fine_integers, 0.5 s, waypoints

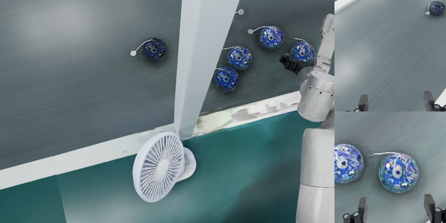R 523 -288 65, 57 -14 -81, -22 -98 1, 71. L 259 425 210, 74 -32 -58, -40 -92 -1, 71. Camera 154 24 1054, 22 2 -98, 7 -100 0
52280,-28831,6514,28991,-3181,9462,7060,25880,42505,20966,25878,-5487,13269,7060

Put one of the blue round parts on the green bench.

54924,-30196,3153,29079,-3904,8899,7060,25880,42505,20966,25878,-5487,13269,7060
